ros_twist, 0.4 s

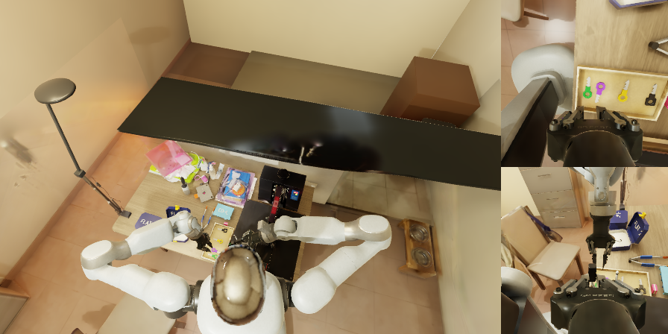R 257 39 251, -4 78 -62, 98 -9 -16, 14. L 281 177 95, -16 -31 -94, 97 -23 -9, 23. Camera -101 -20 1455, 56 -2 -83, -2 -100 1

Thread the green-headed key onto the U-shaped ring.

right_twist: {linear: {x: 0.000, y: 0.000, z: 0.000}, angular: {x: 0.00, y: 0.00, z: 0.00}}
right_gripper: {position: 0.000}
left_twist: {linear: {x: -0.009, y: 0.018, z: -0.026}, angular: {x: 0.12, y: -0.12, z: -0.10}}
left_gripper: {position: 0.023}
